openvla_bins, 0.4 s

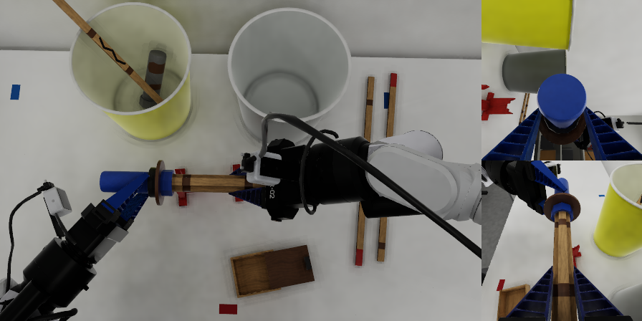R -10 38 835, -82 12 56, 2 -97 24, 28. L -154 35 837, 63 -76 18, -1 -24 -97, 60. Camera 1034, 0 -24 -97

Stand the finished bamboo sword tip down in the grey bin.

128 128 128 128 128 128 29 120 127 128 128 123 107 148
